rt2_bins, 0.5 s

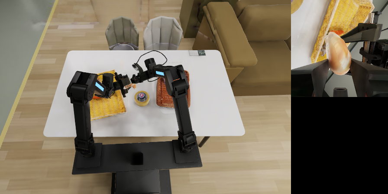R 437 40 182, 1 85 -52, -55 44 71, 37. L 441 57 165, 54 -66 -53, 83 31 46, 63. Camera -145 -32 1052, 47 -2 -88, -5 -100 0

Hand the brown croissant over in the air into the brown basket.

0 128 127 127 128 129 127 255 130 128 129 128 127 128 33
